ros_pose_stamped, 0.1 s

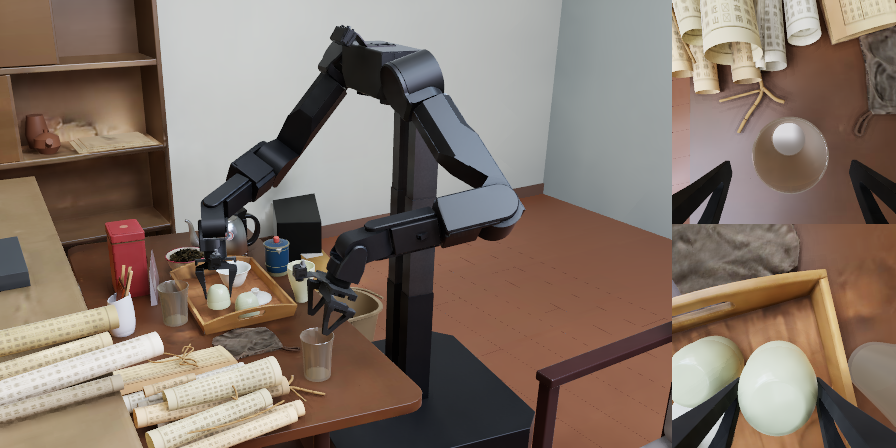R 572 62 68, 5 33 -94, 98 -17 -1, 56. L 419 404 135, 44 0 -90, 0 -100 0, 91. Base. Camera 852 1664 838, -33 -88 -34, -94 35 0
right_pose: {position: {x: 0.5717, y: 0.0617, z: 0.0676}, orientation: {x: -0.755, y: -0.633, z: -0.129, w: 0.113}}
right_gripper: {position: 0.0564}
left_pose: {position: {x: 0.4190, y: 0.4041, z: 0.1347}, orientation: {x: 0.975, y: -0.001, z: 0.224, w: 0.001}}
left_gripper: {position: 0.0911}
base: {forward: 0.0000, left: 0.0000, turn_left: 0.000}

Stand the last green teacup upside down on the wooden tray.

right_pose: {position: {x: 0.5734, y: 0.0628, z: 0.0673}, orientation: {x: -0.754, y: -0.633, z: -0.133, w: 0.113}}
right_gripper: {position: 0.0430}
left_pose: {position: {x: 0.4209, y: 0.4041, z: 0.1328}, orientation: {x: 0.974, y: -0.003, z: 0.227, w: 0.000}}
left_gripper: {position: 0.0916}
